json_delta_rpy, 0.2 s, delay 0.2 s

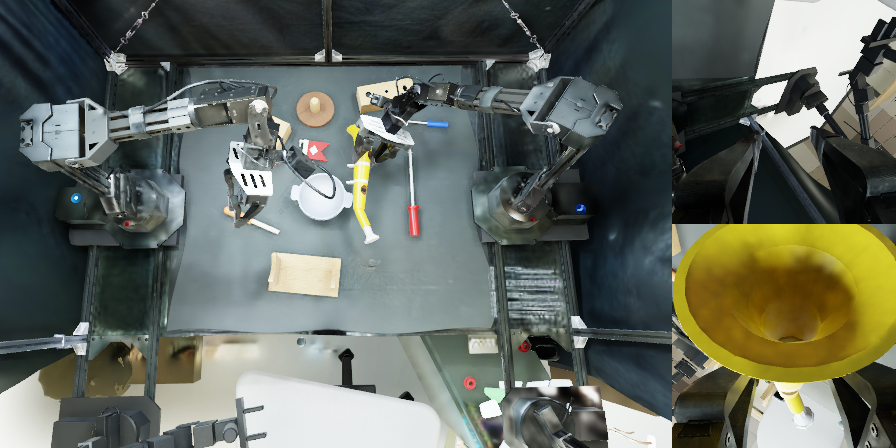R 99 -86 92, -41 53 -74, -5 -83 -56, 40. L -89 165 323, -62 28 -73, -78 -34 53, 38. Camera -266 -8 1058, 21 -1 -98, -1 -100 1

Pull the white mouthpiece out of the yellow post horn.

{"right": {"position": {"x": -24.7, "y": 12.4, "z": 8.9}, "rotation": {"roll": 1.3, "pitch": 3.4, "yaw": -7.4}, "grip": 0.00}, "left": {"grip": 0.61}}
